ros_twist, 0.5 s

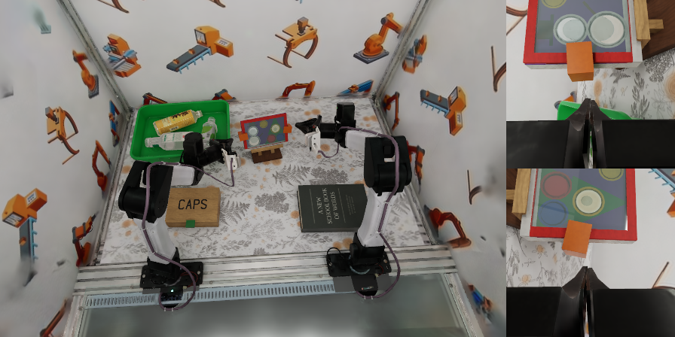R 497 -163 128, 31 92 -23, 42 9 90, 0. L 454 98 110, 56 -80 -24, -48 -7 -88, 0. Camera -193 27 950, 52 -1 -85, -5 -100 -2

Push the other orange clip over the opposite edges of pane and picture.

right_twist: {linear: {x: 0.000, y: 0.000, z: -0.002}, angular: {x: 0.01, y: 0.01, z: 0.00}}
right_gripper: {position: 0.000}
left_twist: {linear: {x: -0.001, y: -0.001, z: 0.000}, angular: {x: 0.00, y: -0.01, z: 0.01}}
left_gripper: {position: 0.000}
